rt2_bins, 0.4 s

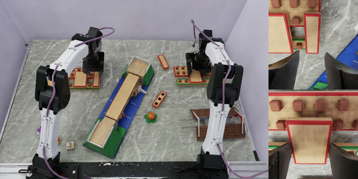R 475 -347 43, 23 0 -97, 0 -100 0, 63. L 451 161 82, 26 -2 -97, -1 -100 2, 46. Camera -189 9 974, 52 -4 -85, -2 -100 3

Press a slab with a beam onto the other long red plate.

0 127 128 128 128 128 128 188 128 128 128 128 128 128 120
